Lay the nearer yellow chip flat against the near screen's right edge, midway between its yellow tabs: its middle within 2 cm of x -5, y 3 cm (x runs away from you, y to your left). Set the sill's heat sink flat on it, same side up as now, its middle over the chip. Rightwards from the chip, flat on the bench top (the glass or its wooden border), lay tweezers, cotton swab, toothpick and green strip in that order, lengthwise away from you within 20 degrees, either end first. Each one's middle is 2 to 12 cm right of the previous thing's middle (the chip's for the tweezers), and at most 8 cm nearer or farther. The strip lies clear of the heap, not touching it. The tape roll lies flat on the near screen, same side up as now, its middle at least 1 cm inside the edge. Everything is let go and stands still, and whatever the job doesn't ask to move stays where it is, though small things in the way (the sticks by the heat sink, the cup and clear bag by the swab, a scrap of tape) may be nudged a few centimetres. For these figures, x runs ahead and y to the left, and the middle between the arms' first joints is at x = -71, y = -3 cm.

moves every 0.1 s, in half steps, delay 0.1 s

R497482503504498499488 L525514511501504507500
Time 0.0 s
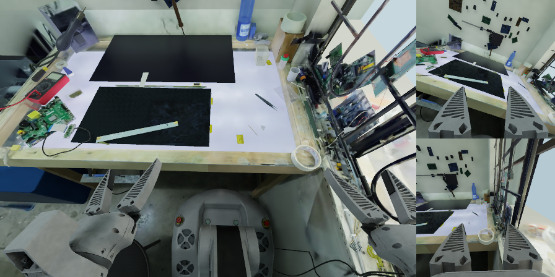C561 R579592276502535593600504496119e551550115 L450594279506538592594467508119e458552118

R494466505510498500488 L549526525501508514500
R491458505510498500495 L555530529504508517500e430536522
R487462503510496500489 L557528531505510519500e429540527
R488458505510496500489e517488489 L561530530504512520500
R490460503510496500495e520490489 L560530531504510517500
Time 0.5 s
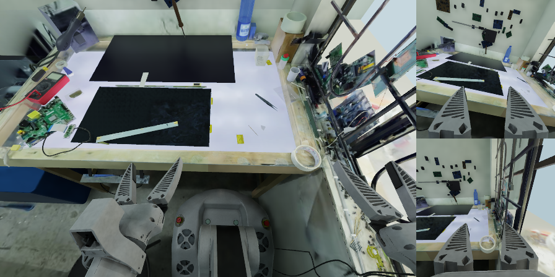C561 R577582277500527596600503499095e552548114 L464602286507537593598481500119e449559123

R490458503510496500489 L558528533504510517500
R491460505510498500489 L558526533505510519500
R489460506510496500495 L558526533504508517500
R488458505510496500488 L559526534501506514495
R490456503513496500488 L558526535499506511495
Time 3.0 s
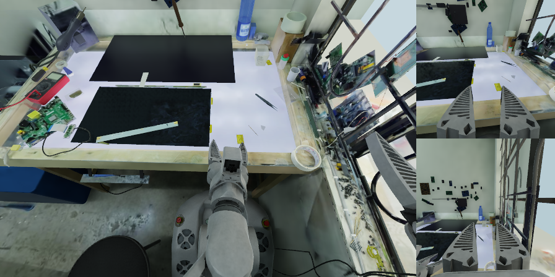C561 R572560281495507600600502505059e557547112 L511622310512550586599498487084e455591171

L522508511497502503500
L527512511
Re504500499 L516506507497500500491e505504519
L518508509497500500491
L529512513496502501500
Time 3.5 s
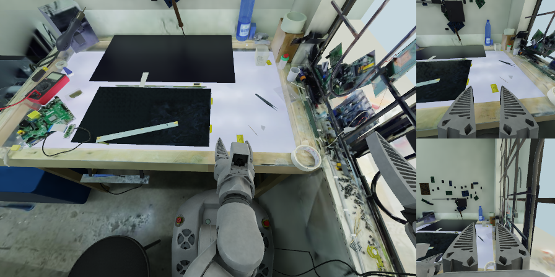C561 R572560281495507600600502505059e557547112 L515623312512552585599499487074e456592177

Re504498499 L522508508e509504526
L519506508
L519508510496500501500
L522506511
Re506498498 L514502504e498502520
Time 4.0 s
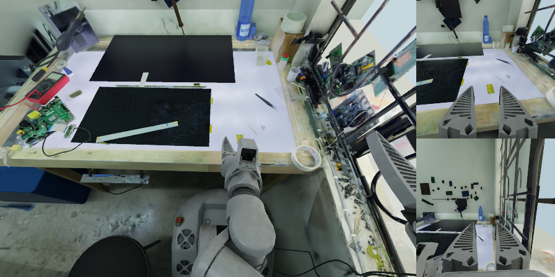C561 R572560281495507600600502505059e558547112 L520625314512555583599499487074e459593182

L510504502
L508504506498502501500
L512504505
L512504505
L512506505
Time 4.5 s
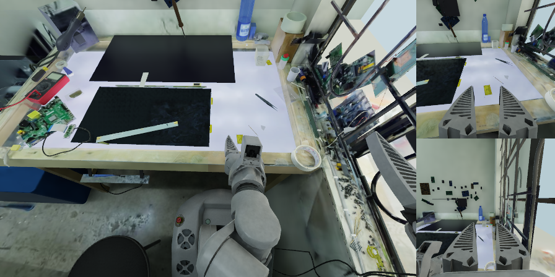C561 R572560281495507600600502505059e558547111 L522626315512555582599499486074e460593185

L514504504497502500500
L510500502
Re512498498 L506502501
Re512498498 L503504500
hold
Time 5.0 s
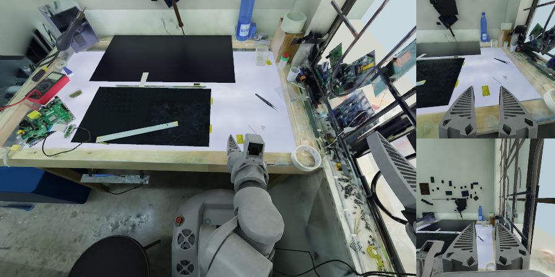C561 R572560281495507600600502505059e559546111 L524626316513556582599499485074e461593187

hold
hold
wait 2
L500504503500500500479
L499508506500500500479
L501506507500500500492
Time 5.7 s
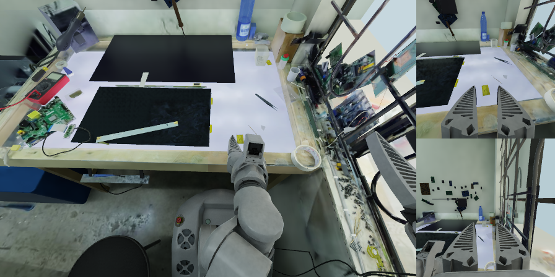C561 R572560281495507600600502505059e560546111 L524628316513557581599499485052e461593187

L502504509
L503504510
L502506512
L502504512
L502504509
